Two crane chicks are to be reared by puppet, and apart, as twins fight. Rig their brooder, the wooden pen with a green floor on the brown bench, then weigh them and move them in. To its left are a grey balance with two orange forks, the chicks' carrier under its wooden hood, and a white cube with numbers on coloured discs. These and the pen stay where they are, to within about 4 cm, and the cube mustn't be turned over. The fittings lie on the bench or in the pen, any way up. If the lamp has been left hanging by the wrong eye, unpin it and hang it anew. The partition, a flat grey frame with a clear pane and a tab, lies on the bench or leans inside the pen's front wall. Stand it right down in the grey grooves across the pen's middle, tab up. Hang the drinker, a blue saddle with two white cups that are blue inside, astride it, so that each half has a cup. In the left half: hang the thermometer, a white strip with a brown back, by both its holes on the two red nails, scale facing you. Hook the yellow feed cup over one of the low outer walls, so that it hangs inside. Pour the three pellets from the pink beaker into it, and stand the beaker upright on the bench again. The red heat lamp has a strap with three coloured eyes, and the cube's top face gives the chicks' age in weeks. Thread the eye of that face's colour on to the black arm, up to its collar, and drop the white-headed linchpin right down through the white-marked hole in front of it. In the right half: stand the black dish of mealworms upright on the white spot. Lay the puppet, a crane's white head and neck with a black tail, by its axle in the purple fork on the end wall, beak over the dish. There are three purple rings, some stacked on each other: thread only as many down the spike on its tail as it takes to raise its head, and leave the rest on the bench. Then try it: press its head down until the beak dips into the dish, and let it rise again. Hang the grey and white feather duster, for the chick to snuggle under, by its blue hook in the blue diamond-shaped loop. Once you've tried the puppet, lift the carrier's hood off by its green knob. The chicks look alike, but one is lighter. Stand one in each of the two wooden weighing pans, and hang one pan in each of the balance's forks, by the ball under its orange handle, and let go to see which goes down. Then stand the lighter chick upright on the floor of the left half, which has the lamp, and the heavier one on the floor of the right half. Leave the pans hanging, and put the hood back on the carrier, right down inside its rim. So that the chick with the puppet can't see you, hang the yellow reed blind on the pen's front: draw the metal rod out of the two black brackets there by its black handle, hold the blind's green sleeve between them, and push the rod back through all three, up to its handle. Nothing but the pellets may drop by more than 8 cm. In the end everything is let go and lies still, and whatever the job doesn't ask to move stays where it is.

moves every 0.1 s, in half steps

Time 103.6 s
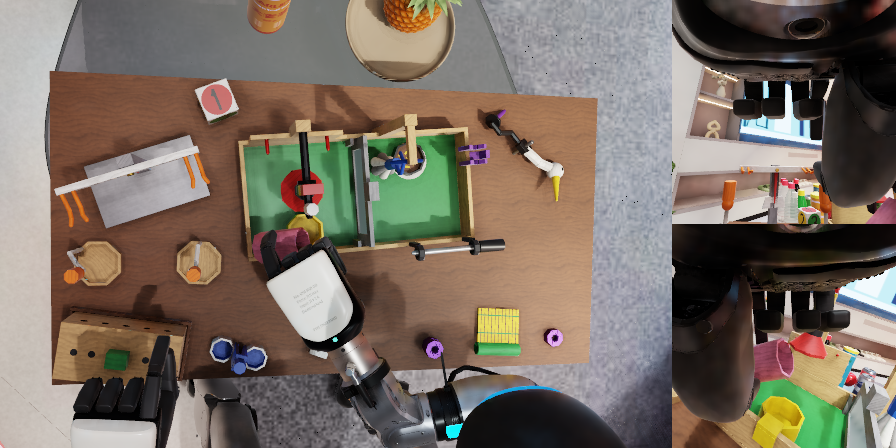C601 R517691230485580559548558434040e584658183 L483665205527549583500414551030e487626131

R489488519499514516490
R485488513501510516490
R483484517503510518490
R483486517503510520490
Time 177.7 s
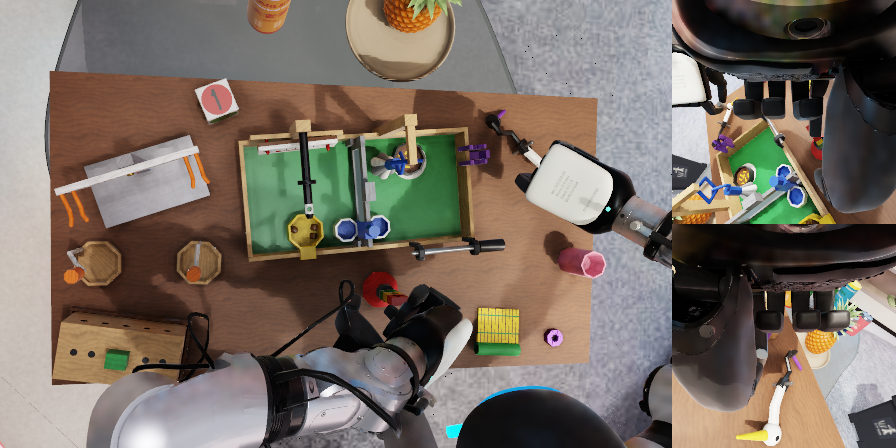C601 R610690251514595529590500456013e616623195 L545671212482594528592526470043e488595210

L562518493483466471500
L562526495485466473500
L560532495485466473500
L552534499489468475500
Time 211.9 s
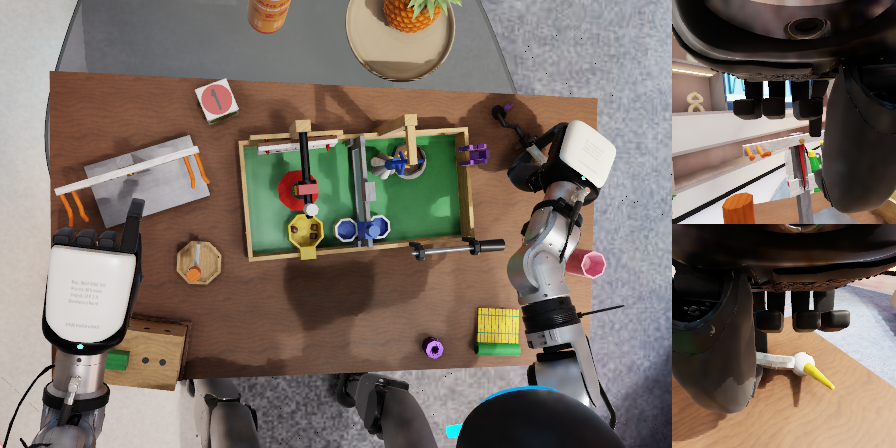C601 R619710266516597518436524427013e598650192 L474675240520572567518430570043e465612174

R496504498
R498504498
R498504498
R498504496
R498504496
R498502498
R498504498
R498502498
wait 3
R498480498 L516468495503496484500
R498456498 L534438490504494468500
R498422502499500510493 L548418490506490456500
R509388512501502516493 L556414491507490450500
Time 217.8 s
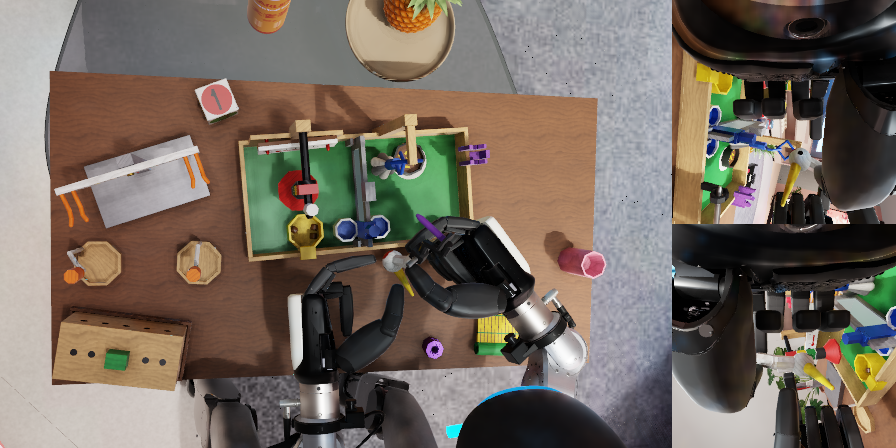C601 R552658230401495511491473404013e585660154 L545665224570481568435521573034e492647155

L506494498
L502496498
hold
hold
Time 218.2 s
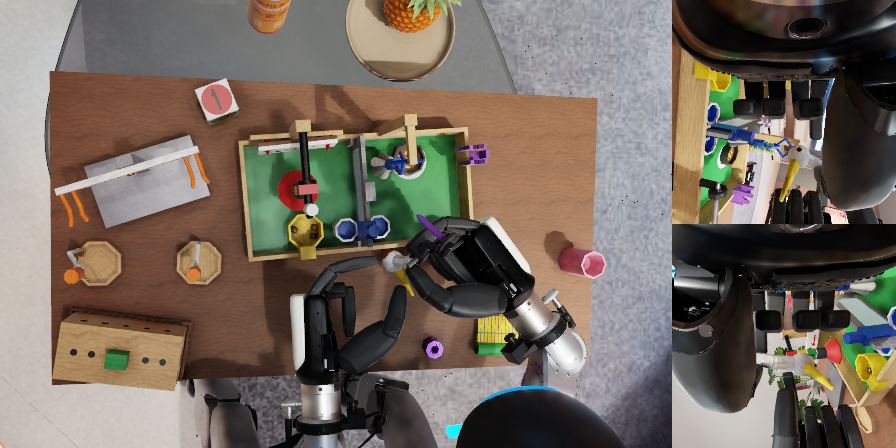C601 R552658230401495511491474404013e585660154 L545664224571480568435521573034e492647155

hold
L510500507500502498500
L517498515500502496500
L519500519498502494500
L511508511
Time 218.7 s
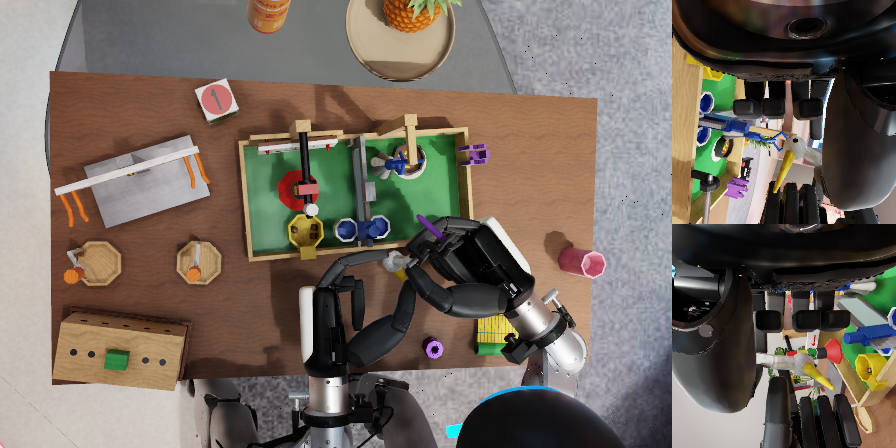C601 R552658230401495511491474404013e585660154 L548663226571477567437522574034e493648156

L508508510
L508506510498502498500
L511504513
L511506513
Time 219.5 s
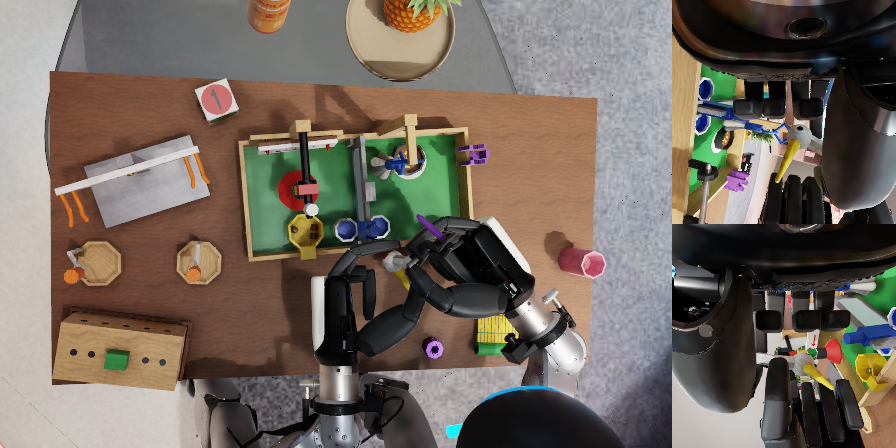C601 R552658230401495511491474404013e585660154 L552664229571476566439524575034e496650159

L498502504500500500468
L498502504500500498468
L498500504500500498489
L496500502498498498489
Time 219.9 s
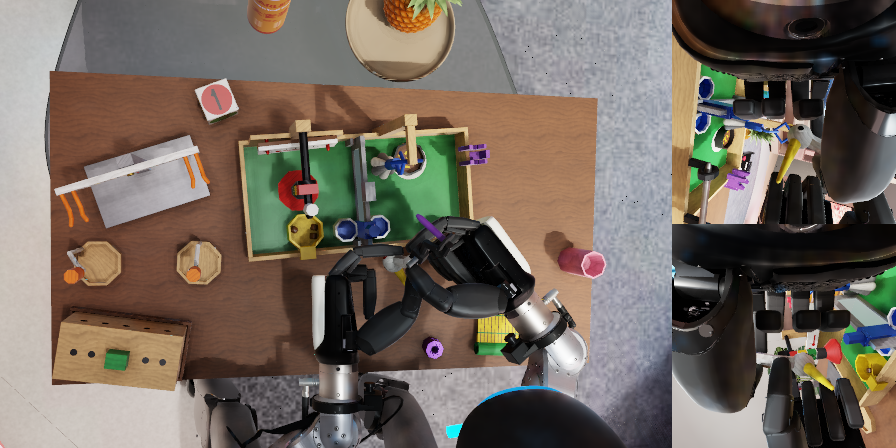C601 R552658230401495511491474404013e585660154 L552664229572476565439524576016e496650159

L496500502498498500489
hold
hold
hold
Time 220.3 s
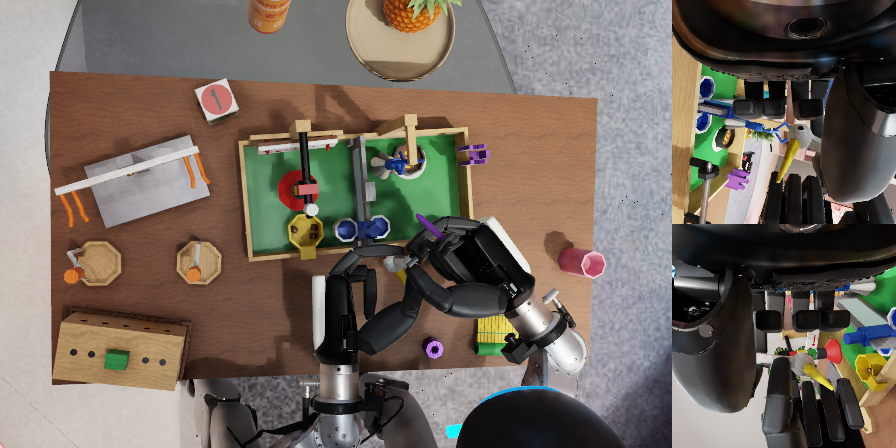C601 R552658230401495511491474404013e585660154 L552664229572476565439524576016e496650159

hold
R498500500500500500532
R498500500500500500532
R500500500500500500518
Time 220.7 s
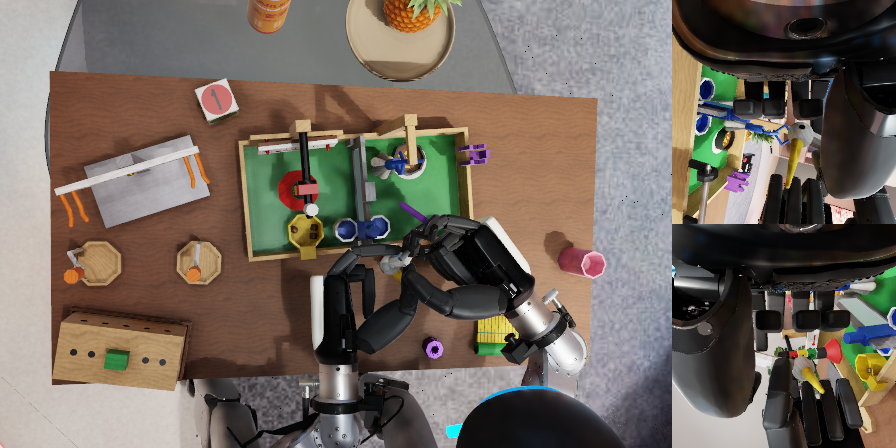C601 R552658230401495511491474404030e585660154 L552664229571476566438525575013e496650159

R500500500498500500506 L504500498502502500493
L504500498502502500493
L502500498500502500493
L502498500
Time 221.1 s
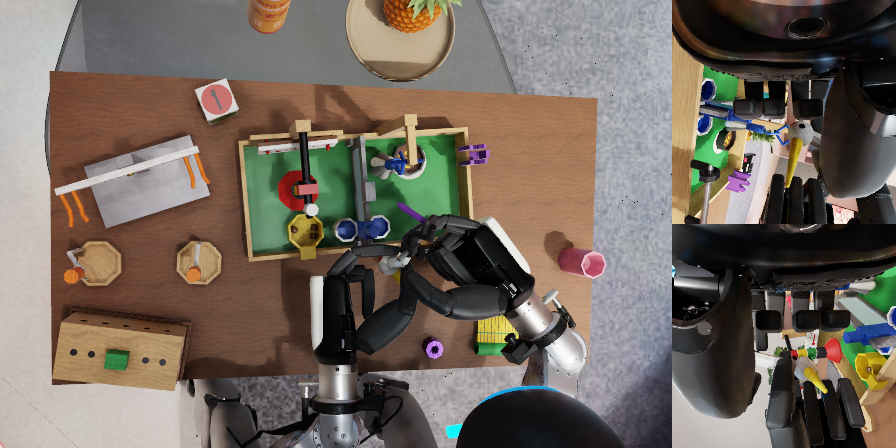C601 R551658230401495511491473404031e585660154 L552664229571476566439525575012e496650159

L502496500
hold
R514510505
R526518509
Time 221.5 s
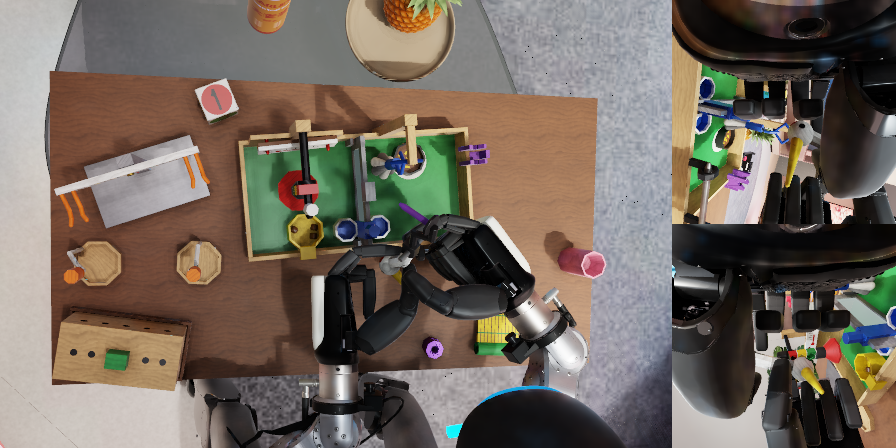C601 R552658230401495510492473404031e586660155 L552664229572476566439525575012e496650159

R533522510
R526516509
R522512507
R520510507
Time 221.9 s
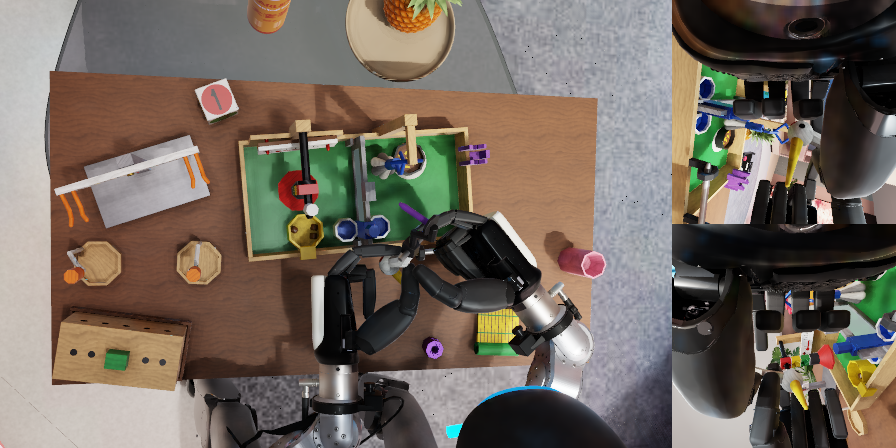C601 R556661231401495510492473404031e588660157 L552664229572476566439525575012e496650159

R520510507
R520510505
R520510505
R520508507
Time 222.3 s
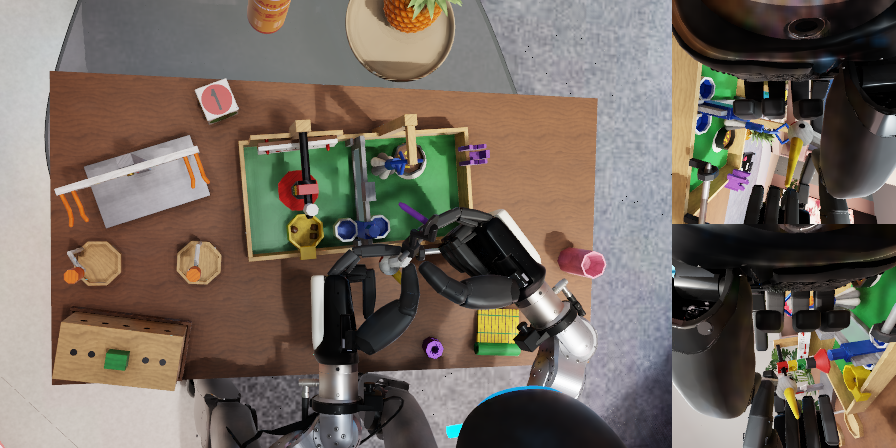C601 R558663232401495510492473404031e589660158 L552664229572476566439525575012e496650159

R518508507
R514506505
R510502503
R508500504
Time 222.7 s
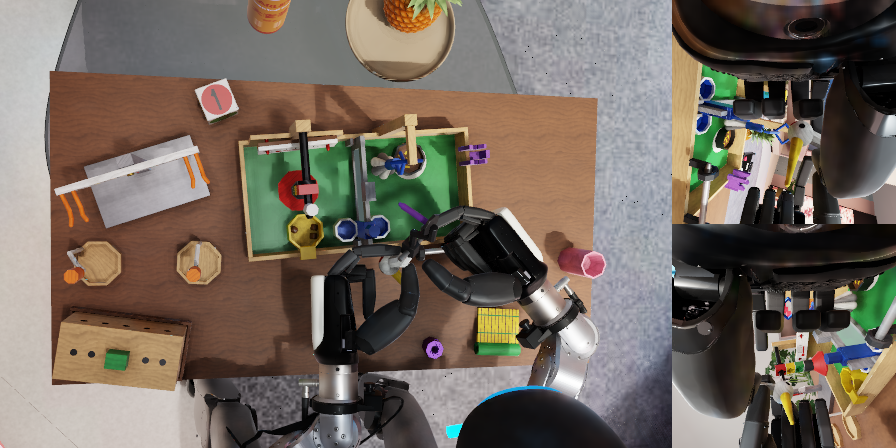C601 R559664232401495510492473404031e589660159 L552664229572476566439525575012e496650159

R506498504
R506498504
R506498502
R506498502
hold
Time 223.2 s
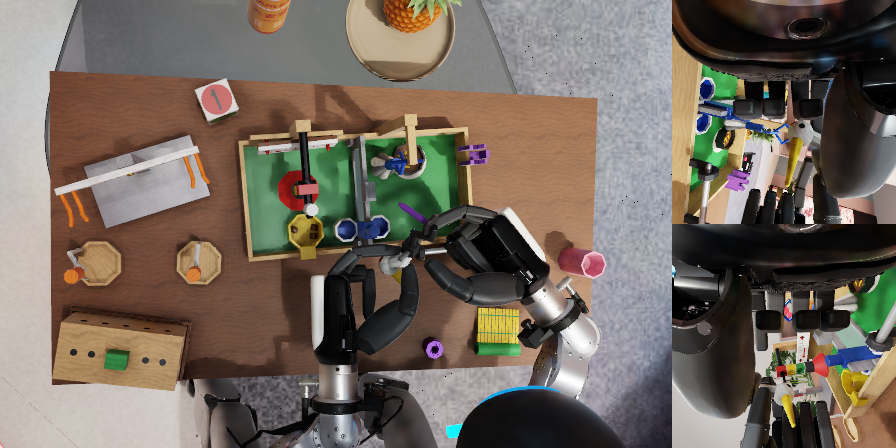C601 R560664232401495510492473404032e590660159 L552664229572476566439525575012e495650159

hold
hold
hold
R510494499503498488500 L488490493504500510494
R520488501505496476500 L475480483509502522494
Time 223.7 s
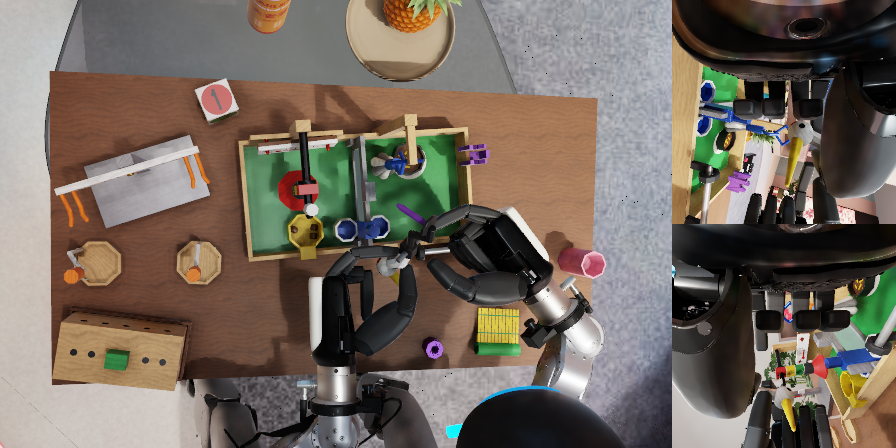C601 R562663232400498509491475404032e591660160 L550664228572479566438523575012e493649158

R526482503508494466500 L467468472514506533494
R528486505508492462500 L466462468518508539494
R526492509508492460500 L468464468520508541494
R525494511510492457500 L472466467520508541494
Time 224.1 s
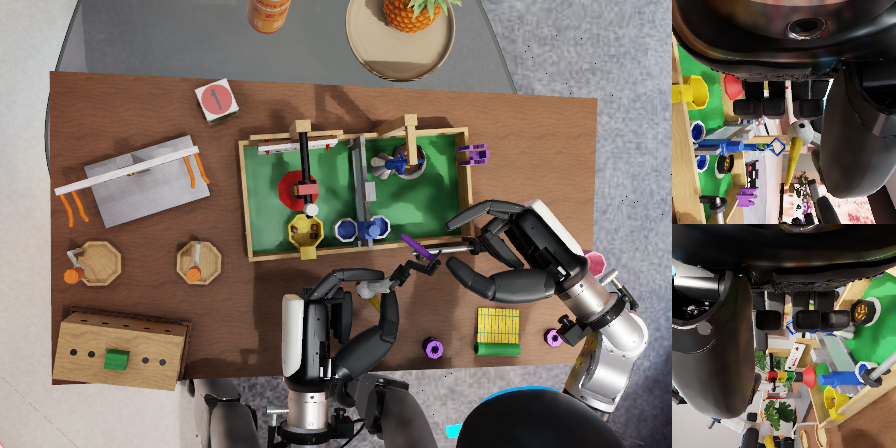C601 R566660233402520503493482402032e599657163 L544659221580492560440502580012e483642155

R519500513512492457500 L474474469520508541494
R515506515512490459500 L477480471520508541494
R501514514510490459496 L481486471522508543494
R491520510510490457500 L483488471522508543494
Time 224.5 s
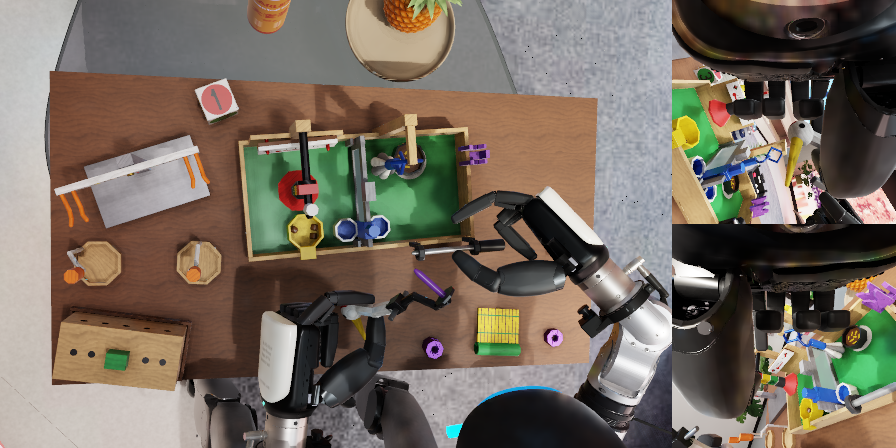C601 R567661235410543498498491400032e604655167 L541657215584507554448480583012e476634152

R478522503510490455500 L485494473522508543494
R472520499510492455500 L485496475522508543494
R463516490506492458500 L487500477522506545494
R461512484504494460500 L487502479522506545494e493472478
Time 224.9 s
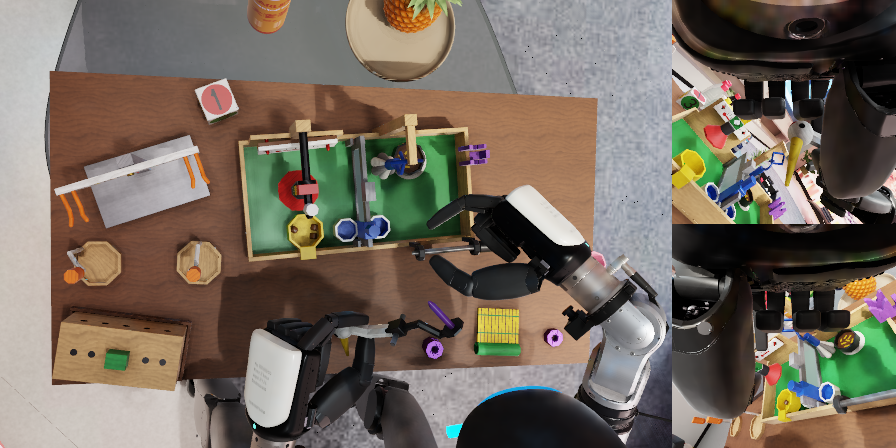C601 R560664233424564493505494400032e606653169 L539658210583523552460459582012e473628150

R461518486502498468500 L489502481524506545494
R461526490501502476500 L491504482524506545494
R480520499501504486500 L495506484526506545494
R498510506504506492500 L495510486526506545494
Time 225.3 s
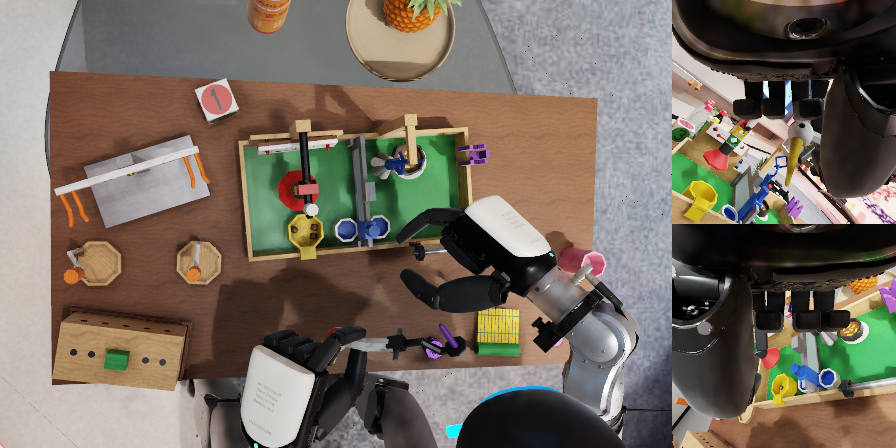C601 R553667229432572489508492401032e607653170 L538659206577537552477440577012e473625147

R509502514506506496500 L495510488526506545494
R511500513504508496500 L498510490524504543494
R511500513504506498500 L500512492524504541494
R511500513504506498500 L502514494526502541494
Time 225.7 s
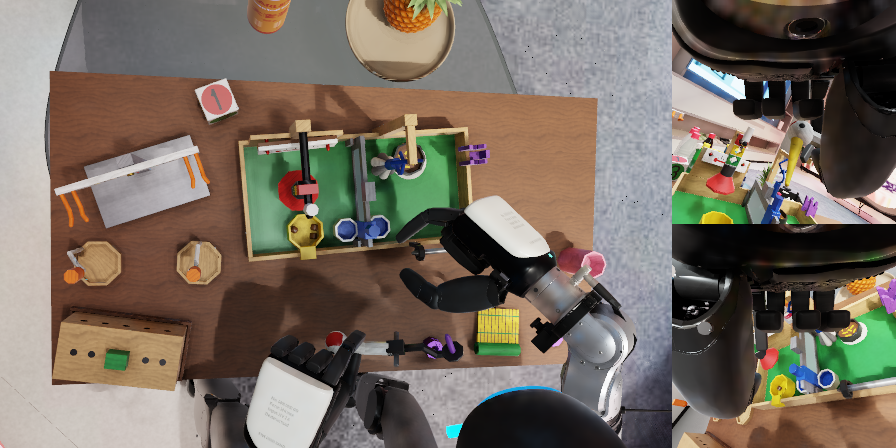C601 R553667229432573490507493400032e607653170 L538661205567547557495426567012e474625145

R509498512504504498500 L504516496526504543494
R508500510 L504518498526504543494
R506500506 L504516504528504543494
R504500504 L506516508530502541494
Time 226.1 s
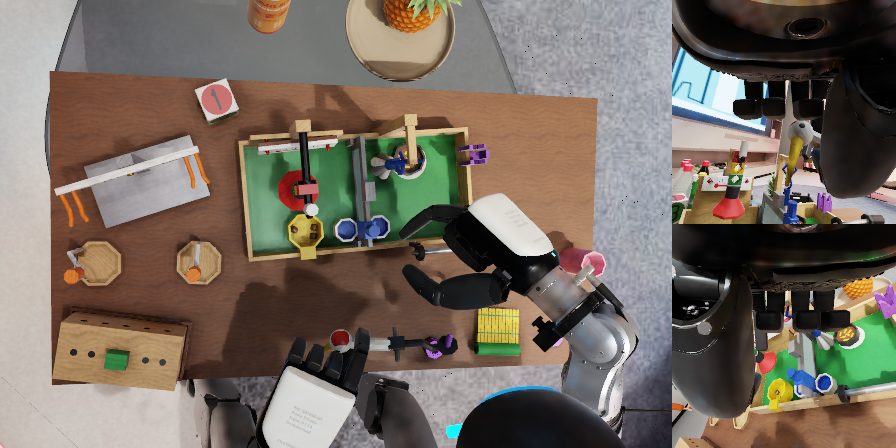C601 R554667230433573492505494400032e606653170 L539664206556553564515418555012e477628143

L509516514530502541494
L511516517530502541494
L513514525530504539494
L516512531532504538494
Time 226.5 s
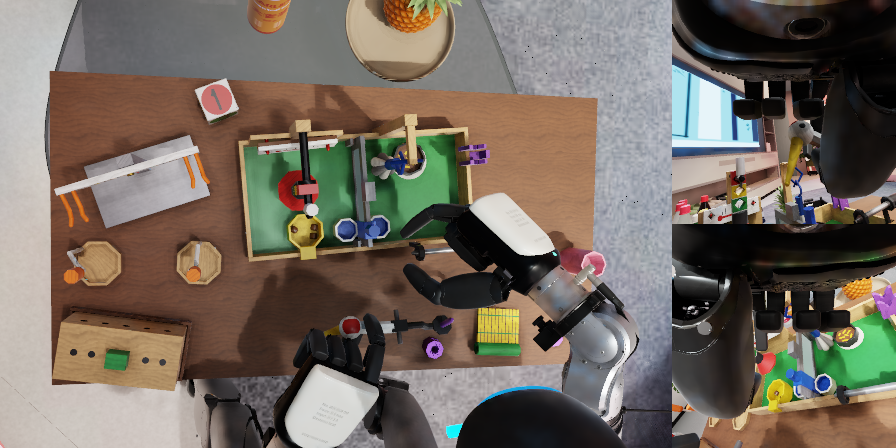C601 R554667231433573492505494400032e606653170 L541667210545552573535415539012e481634144

L516512545532504538494
L517512555534502538494
L515508561530502533494
L511506558523502525494
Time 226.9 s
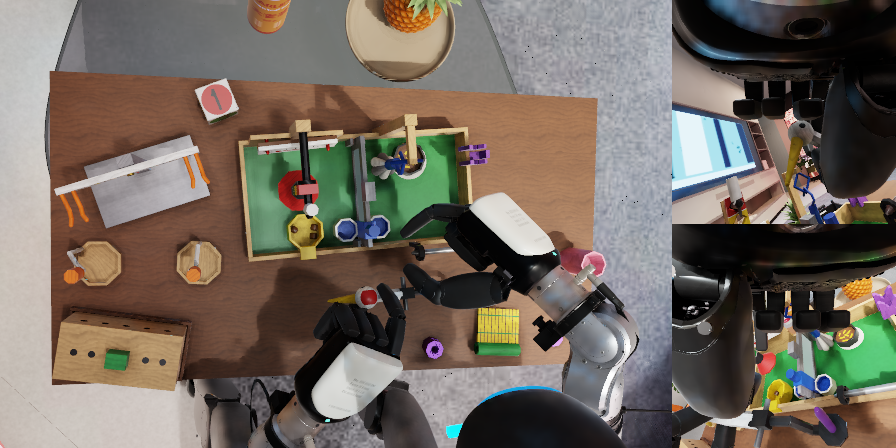C601 R554667231433573492505494400032e606653170 L545669220537547580552418523012e485641149

L506502542517502517494
L504502534511500511494
L504500530508500510494e496512540
L504498530508500508494e494510542
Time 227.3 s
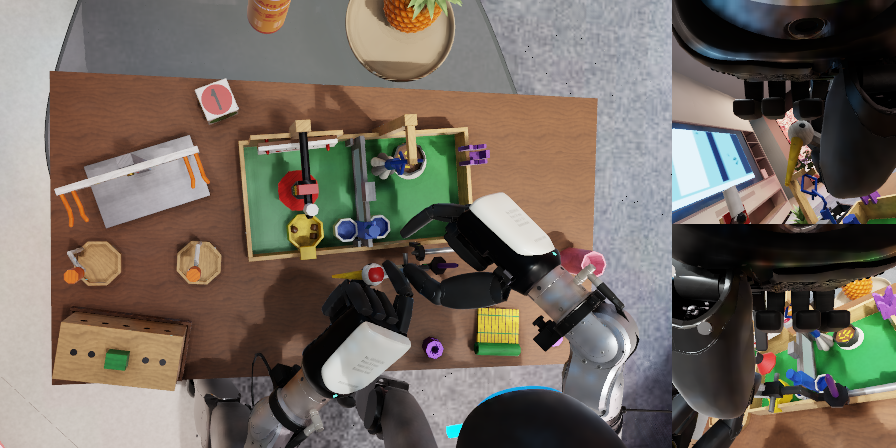C601 R554667231433573492505494400032e606653170 L547669226535543583559421516012e485644155

L499500516506498504494
L495504514
L497500516504496502494
L499496520504498504494
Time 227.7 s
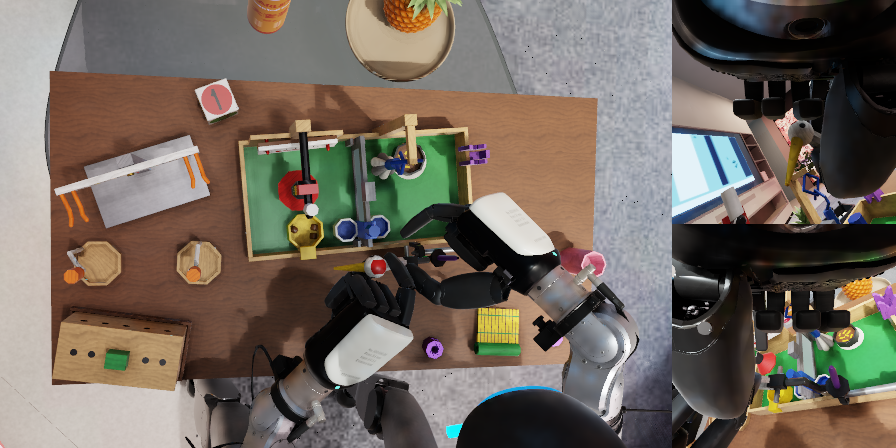C601 R554667231433573492505494400032e606653170 L547670229534543583560422516012e485645159

L499498520504498504494e496504532
L501494522506500504494e496502536
L499498516
L493500510
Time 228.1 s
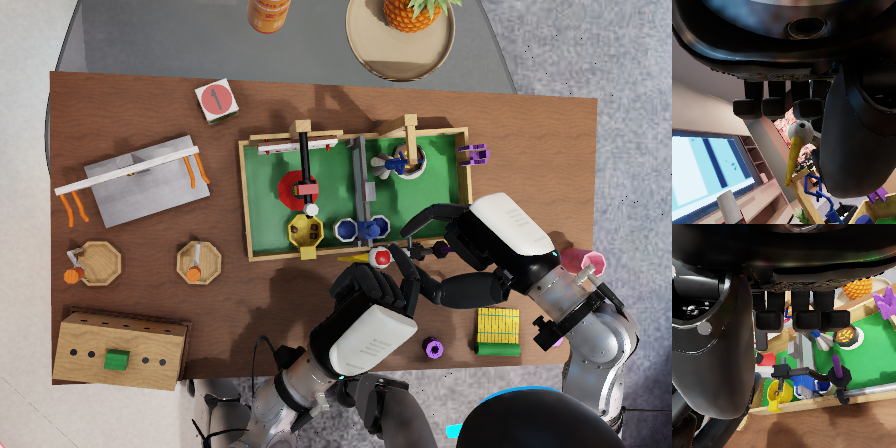C601 R554667231433573492505494400032e606653170 L548669231534543584562423514012e485645163

L492498506
L494496506
L494494508
L494494506
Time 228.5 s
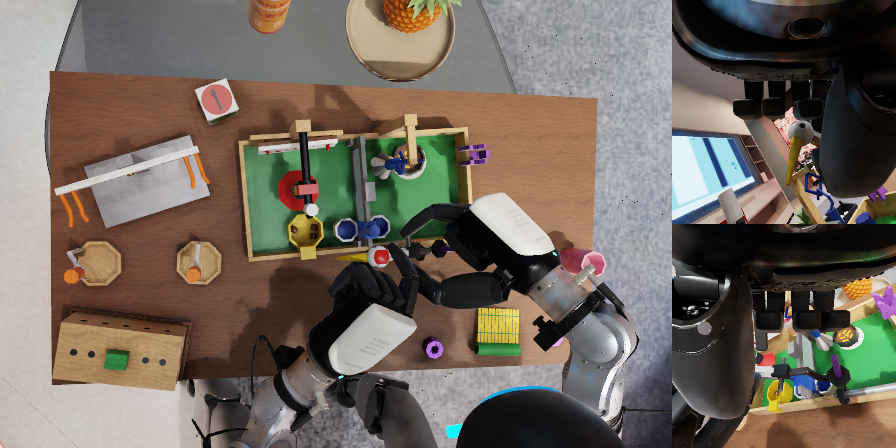C601 R554667231433573492505494400032e606653170 L548669231534543584562423514012e485645163

L496496506
L496496504
L498496504
L498496502
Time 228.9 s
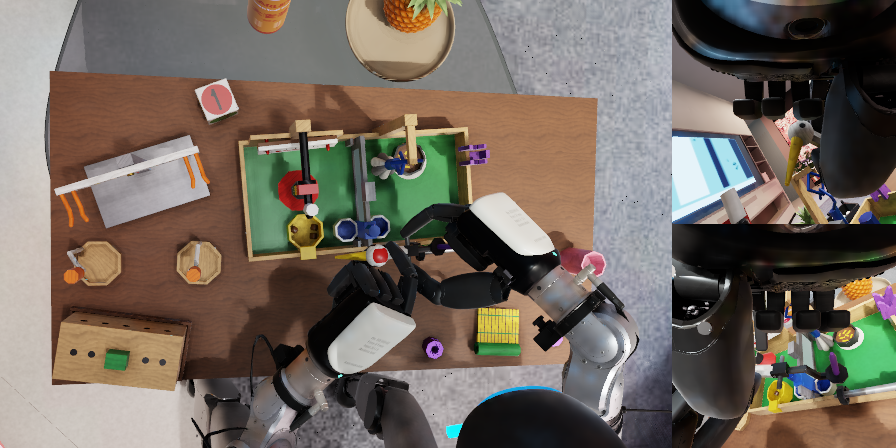C601 R554667231433573492505494400032e606653170 L547669232533542584562423514012e485645163

hold
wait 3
R492506498500500502500
R486512499
R484516497500500504500
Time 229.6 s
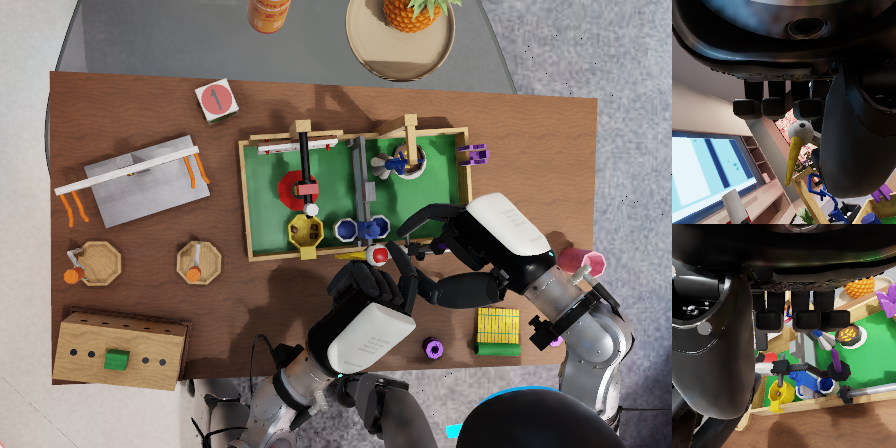C601 R553668231432573493505495400032e606653170 L547669232533542585562423514012e485645163

R490512497
R490510497
R488512499500500504500
R486514497
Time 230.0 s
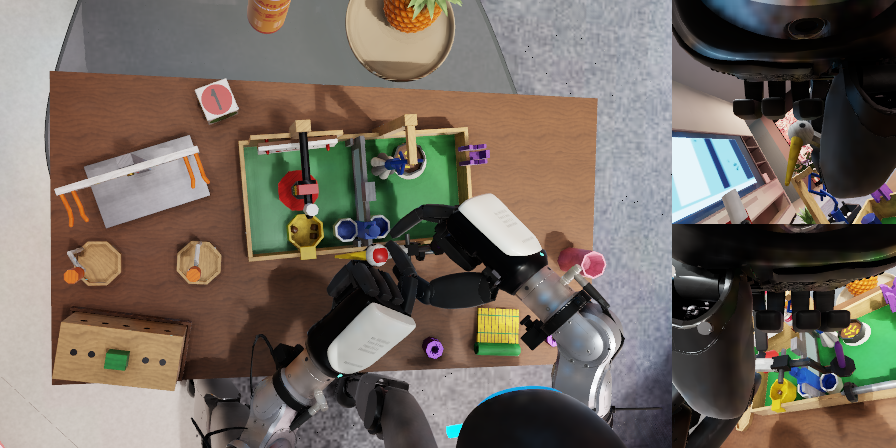C601 R551669231430571493505495400032e605654169 L547669232533542585562423514012e485645163

R486514497498500504500
R488510497
R492508496
R496504496
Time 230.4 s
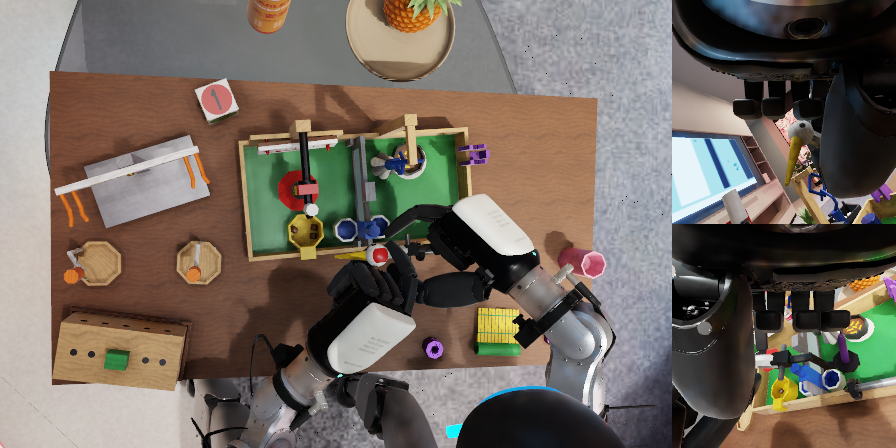C601 R550671230430571493505495400032e604655168 L547669232533542585562423514012e485645163

R496502496500500502469
R496502496500500502469
R498502498500500500493
R498500498500498500493
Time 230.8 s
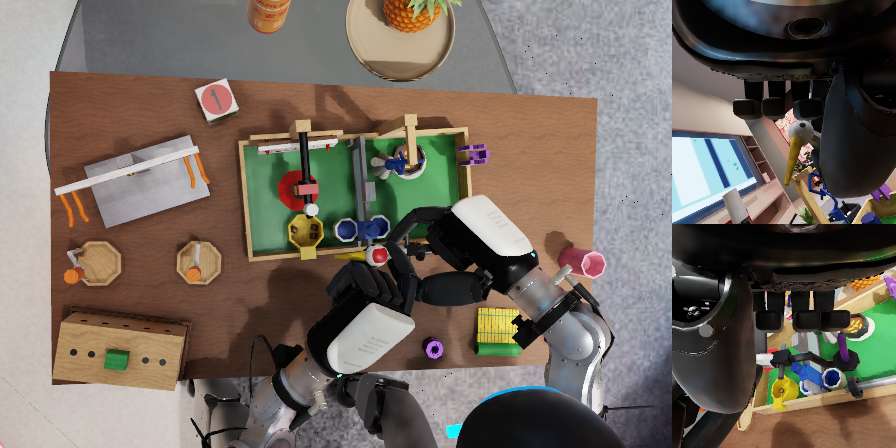C601 R550671230429570493505495400013e604655168 L547669232533542585562423514012e485645163

R498502498500498500493
hold
hold
hold
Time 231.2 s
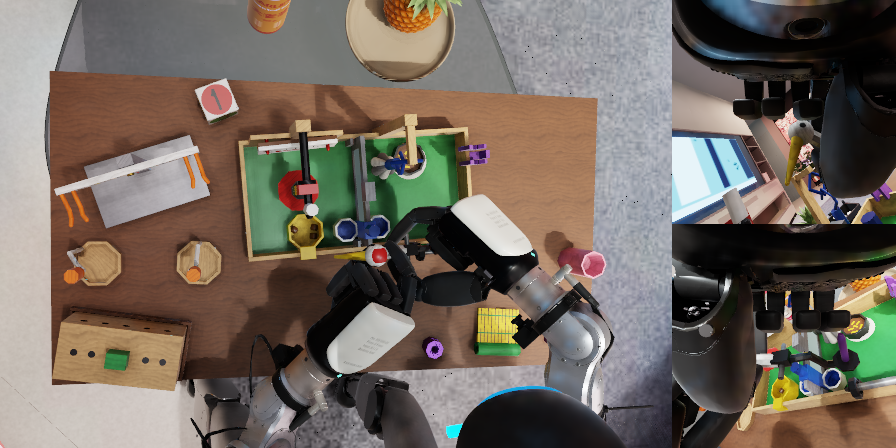C601 R550671230429570493505495400013e604655168 L547669232533542585562423514012e485645163

hold
L502500500502500500532
L502500500502500500532
L500502500500500500519
L498504500498500500506
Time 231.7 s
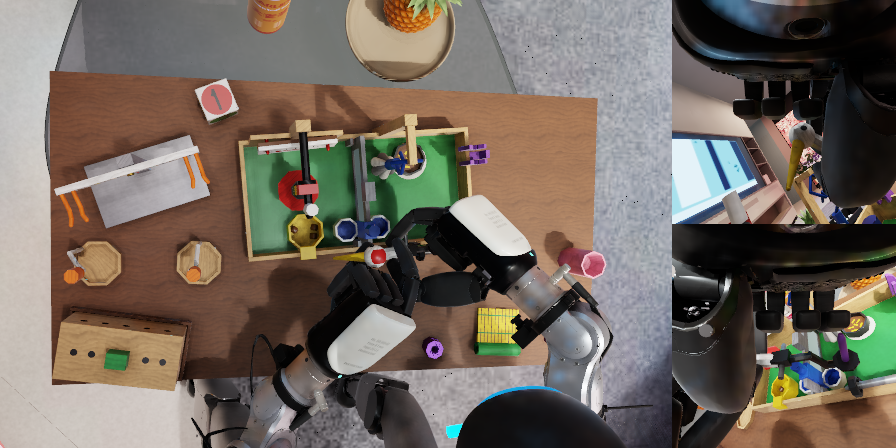C601 R549671230430570492506495400013e604655168 L547669232533541585561422513031e485645163

hold
hold
hold
hold
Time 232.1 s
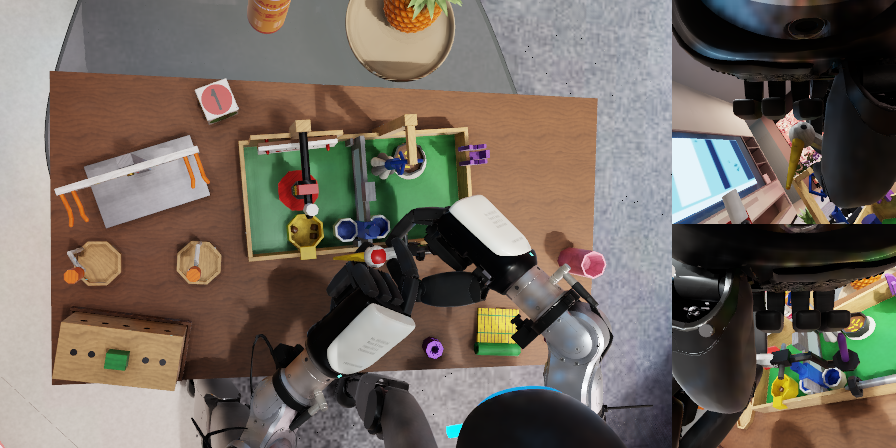C601 R549671230430570492506495400013e604655168 L547669232533541585561422514031e485645163

hold
L501488482
L504476462
L507464448
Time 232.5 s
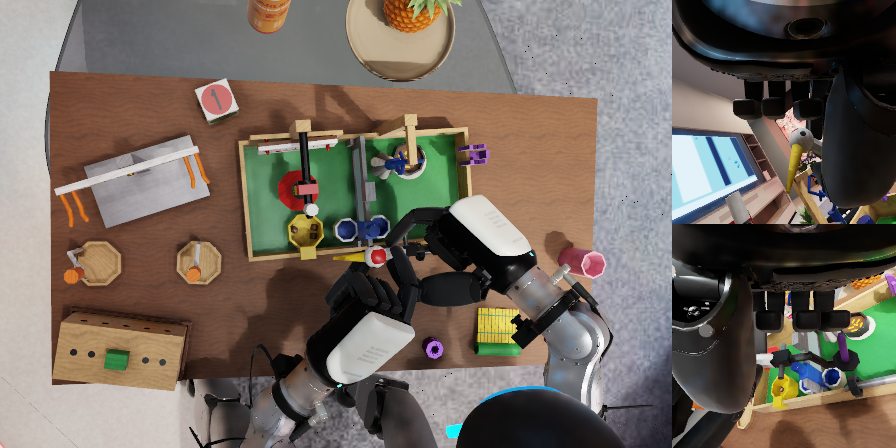C601 R549671230430570492506495400013e604654168 L547667228533543584561423516031e483644161

L511458445
R529500511494498494493 L498466458500498494500e485486489
R557500521487496487493 L488476467495496486500e486486495
R576502528483494483493 L479484471491494480500
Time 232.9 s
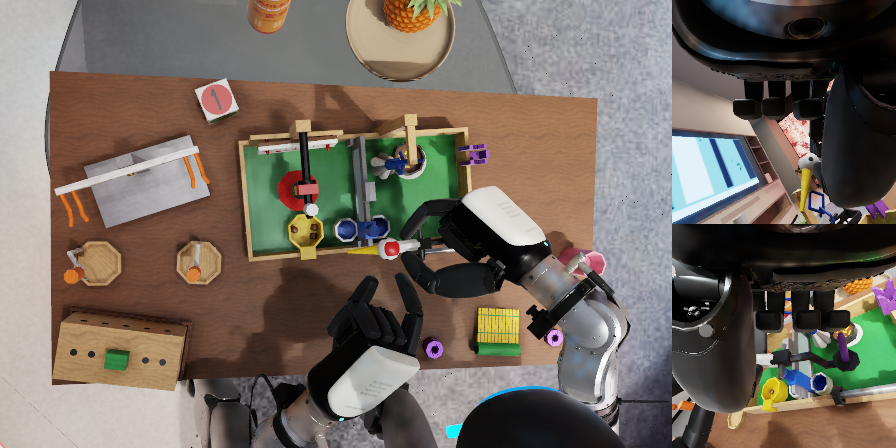C601 R556671233434574489507491401013e607652172 L546662222534542584558420517031e481641158

R553504517486496491493 L481494481491494484500
R551506519489498489493 L479494479491494484500
R560506529493496484493 L473494475487492481500
R574506538493494480493 L465492472485490477500
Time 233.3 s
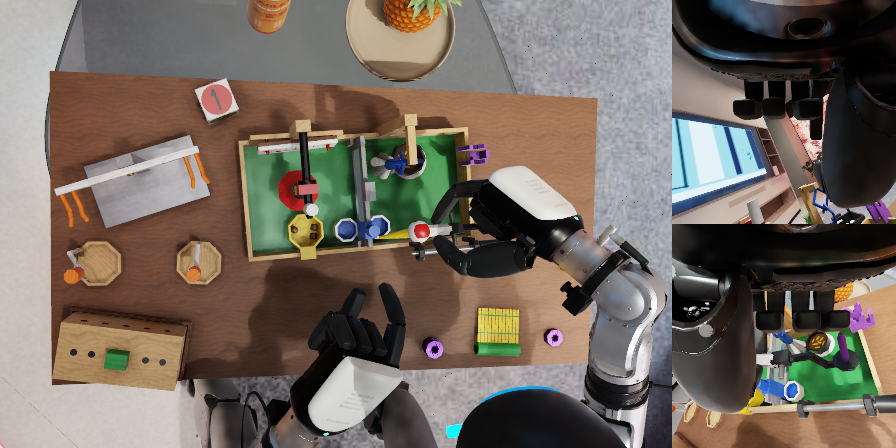C601 R566672238442580483509486401013e610647178 L541660219534543584547415524031e479639155

R549510524491496488493 L477494479489494483500
R547514526495498486493 L477496479489492485500
R552516537501498482493 L473496475487490483500
R565516551505496476493 L464496470485488479500
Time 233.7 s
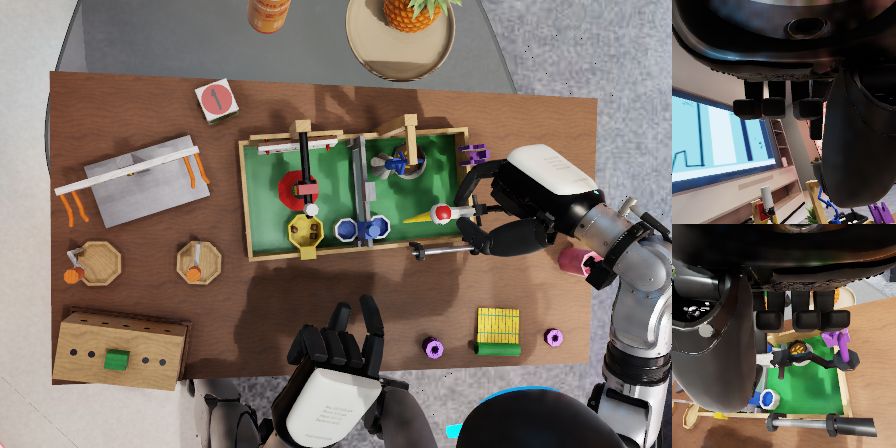C601 R574674244451585481511484402013e612643184 L536659215534545583536413533031e478636151

R550516536503498482493 L475498477489492485500
R542524542507500482493 L473498477487490485500
R537530554513502477493 L467498476487488483500
R539530566517502475493 L463500472485484479500
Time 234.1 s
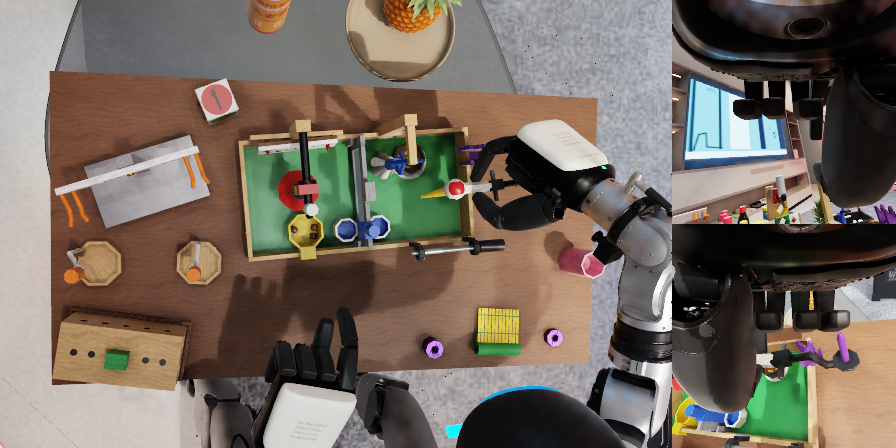C601 R581678252463592485511489401013e611640189 L529658212532547582524412542031e476631147

R521542563517504477493 L454502470483480475500
R505550564519506481493 L446502467481476473500
R500534544513504487493 L461502476485484481500
R504528532510504492493 L461502476485482481500
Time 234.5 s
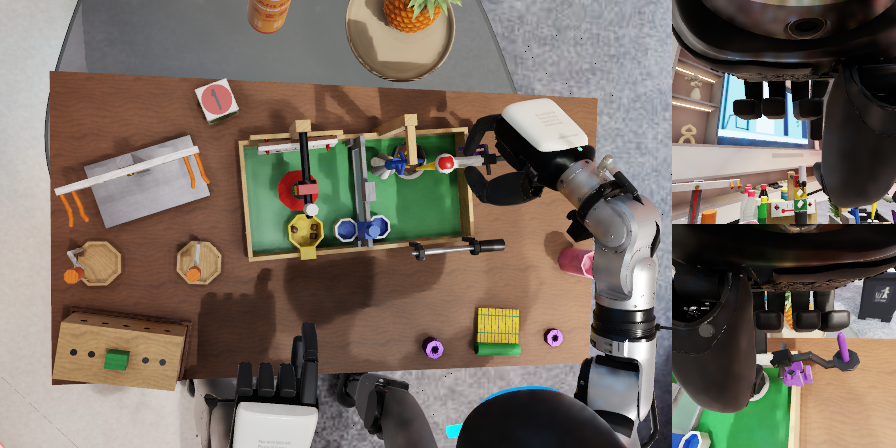C601 R581687260472596493509496400013e608642193 L521658208528551581506414551031e476625142

R501530526510504496493 L451506472483478477500
R499520520506504498493 L438510465479472471500
R503504514 L436510467480470469500e508446462
R504496508 L434512469481468471500e514448459
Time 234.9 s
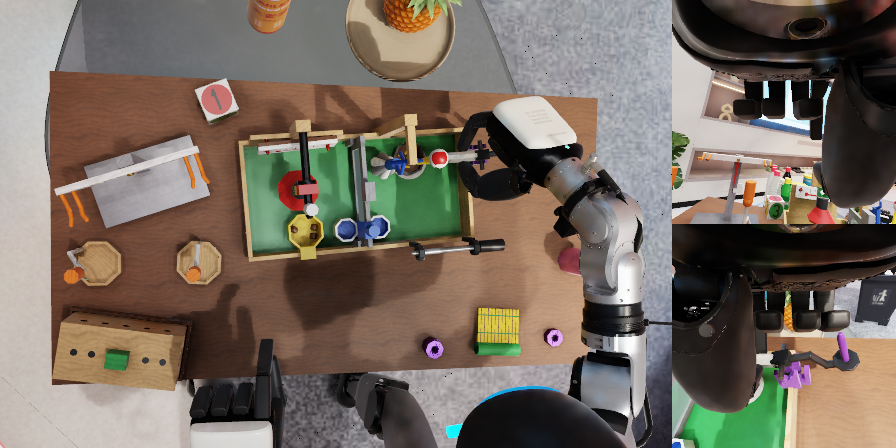C601 R581691261474596495508497400013e606642193 L510659203523556580482422560031e475618138

R502492510 L434512471485468471500
R504490510 L437516473485468471506
R504490510 L434520471483466471506
R502492508 L434522469483466473516e515462477
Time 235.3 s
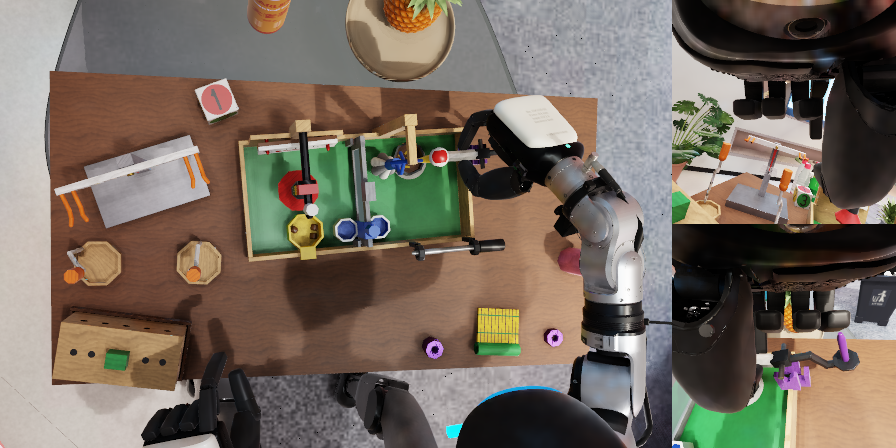C601 R581690262474596496508498400013e606642193 L499661199517558579457432559037e476611135

R502494506 L434522469483466473515e519462475
R502496504 L436524471483468471508
R502498502 L437526473483468471500
L434528471482466469500e513472485
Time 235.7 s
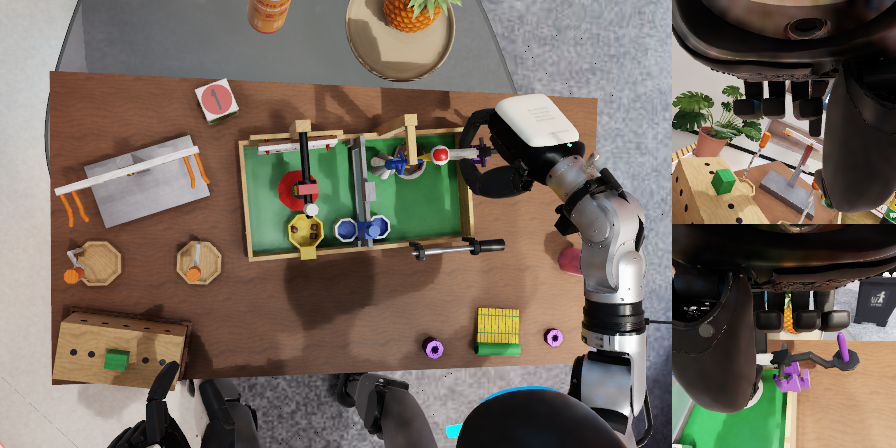C601 R581690262474596496507498400013e606642193 L488664196513562577434447554044e478606132

L434530469482464469500e521472481
L434526471485466471500
L437526475487468471500
L436528471484468469500
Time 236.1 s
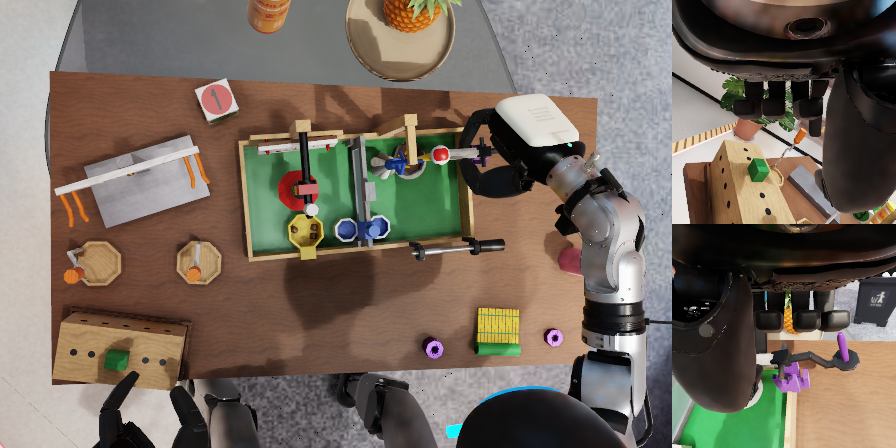C601 R581690262474596496507498400013e606642193 L478668193511565575416465542044e480602131

L436528471484468469500e504476500
L455520476487476481500e508482496
L457518478489480483500
L461518478489482481500
